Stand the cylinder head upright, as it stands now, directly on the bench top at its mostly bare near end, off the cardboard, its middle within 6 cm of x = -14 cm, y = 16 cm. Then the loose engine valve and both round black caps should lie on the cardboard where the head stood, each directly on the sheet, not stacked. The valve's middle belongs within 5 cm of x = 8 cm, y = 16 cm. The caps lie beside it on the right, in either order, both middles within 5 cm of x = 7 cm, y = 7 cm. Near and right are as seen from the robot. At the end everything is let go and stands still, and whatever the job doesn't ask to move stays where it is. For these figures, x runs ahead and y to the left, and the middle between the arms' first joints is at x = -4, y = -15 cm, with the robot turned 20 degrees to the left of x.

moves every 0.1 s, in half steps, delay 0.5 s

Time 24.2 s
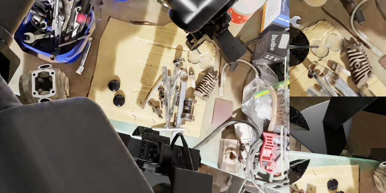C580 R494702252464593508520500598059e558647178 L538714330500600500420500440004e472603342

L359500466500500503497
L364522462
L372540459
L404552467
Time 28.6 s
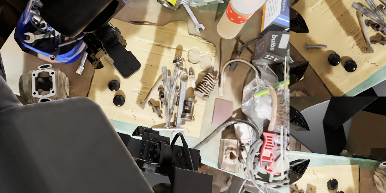C580 R494702252464593508520500598059e558647178 L476703317500600500423500437059e422599351

hold
hold
hold
hold
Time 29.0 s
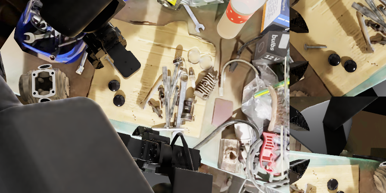C580 R494702252464593508520500598059e558647178 L476703317500600500423500437059e422599351

done
